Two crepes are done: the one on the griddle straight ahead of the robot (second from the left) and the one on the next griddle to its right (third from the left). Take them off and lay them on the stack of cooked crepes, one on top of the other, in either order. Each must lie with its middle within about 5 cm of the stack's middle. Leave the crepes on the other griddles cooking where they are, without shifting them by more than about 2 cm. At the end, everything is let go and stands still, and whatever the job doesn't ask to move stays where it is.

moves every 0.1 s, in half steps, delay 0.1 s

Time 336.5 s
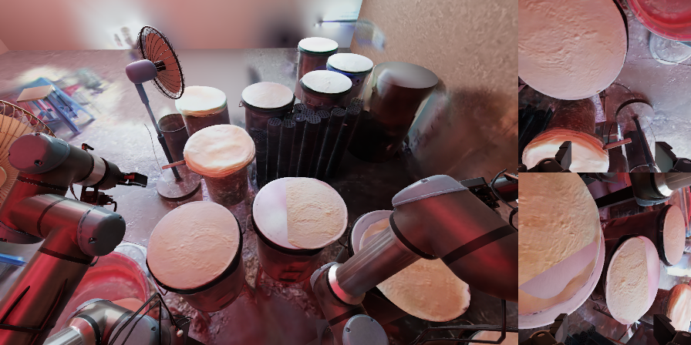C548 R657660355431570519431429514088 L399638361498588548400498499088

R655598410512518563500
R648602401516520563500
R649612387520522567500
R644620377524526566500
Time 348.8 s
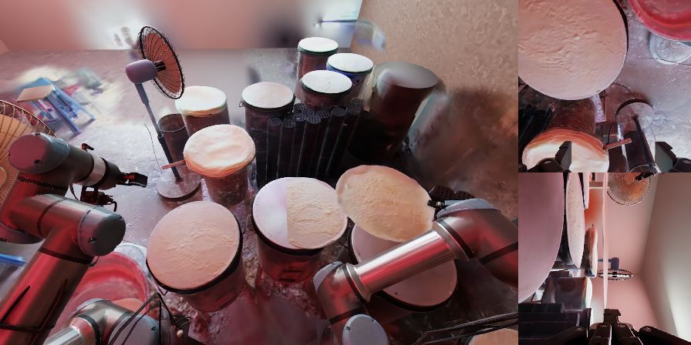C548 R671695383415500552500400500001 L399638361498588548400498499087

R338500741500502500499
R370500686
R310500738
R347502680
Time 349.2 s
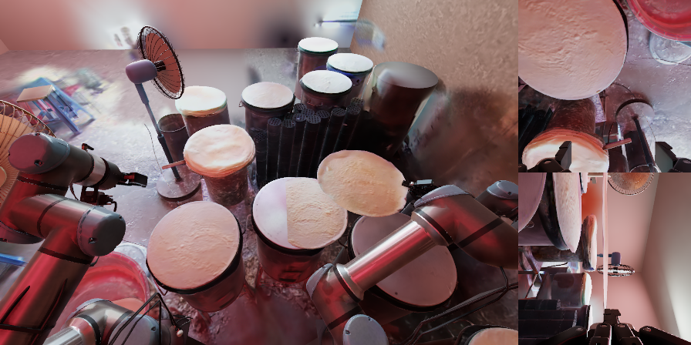C548 R657695406415500553500400500002 L399638361498588548400498499087

R285502726500504500499
R328502670
R261502706
R311502655
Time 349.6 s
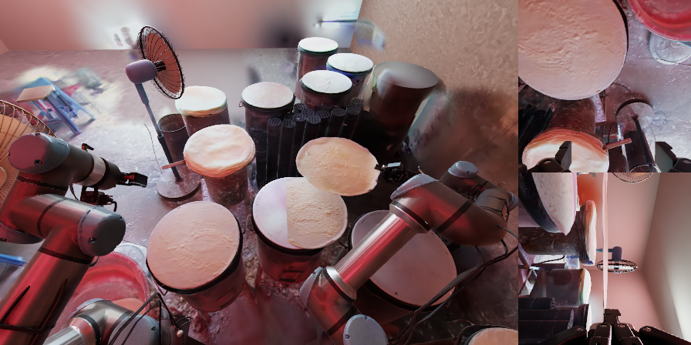C548 R633694434416500554500400500002 L399638361498588548400498499087

R243502683
R299502636
R231502656500504500499
R291500615
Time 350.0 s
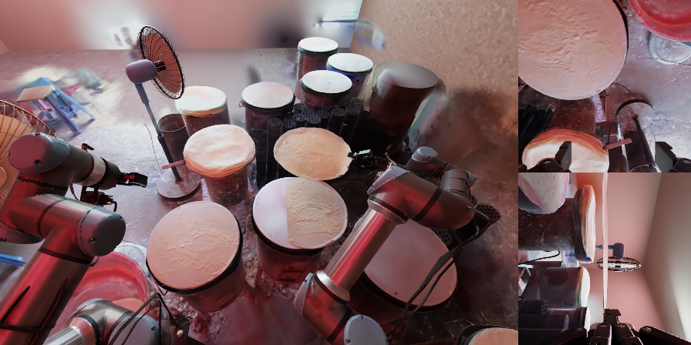C548 R606695455416500554500400500002 L399638361498588548400498499087

R226500628
R287500593
R226502598
R287502571
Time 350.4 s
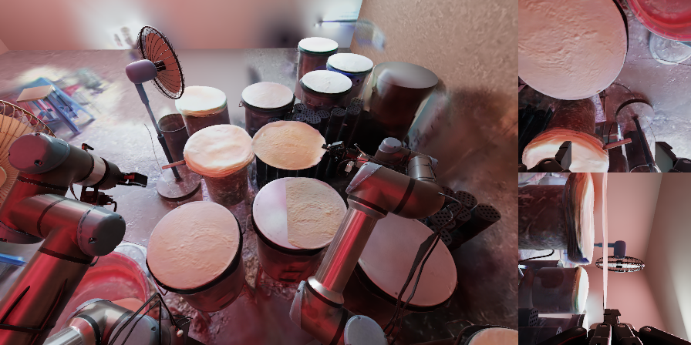C548 R577694470417500555500400500001 L399638361498588548400498499087

R233502572500502500499
R296502550
R249502546
R218502535500504500499
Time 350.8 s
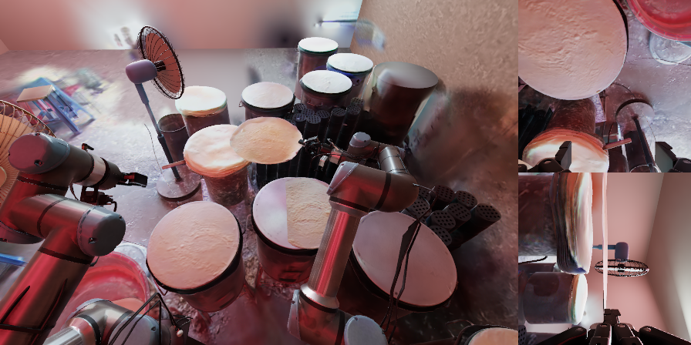C548 R548694479417500556500400500001 L399638361498588548400498499087

R269502524
R252502514
R259502503
R267502494
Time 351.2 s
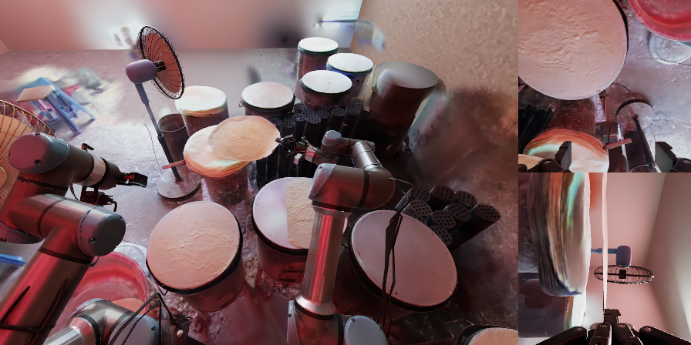C548 R518694483418500557500400500001 L399638361498588548400498499087

R294502488
R342502486
R397502489
R441502491
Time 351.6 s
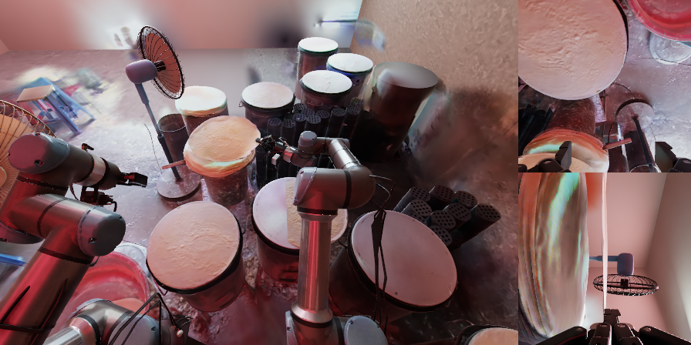C548 R493695482418500557500400500001 L399638361498588548400498499087

R469502495
R486502497
R494502499
hold
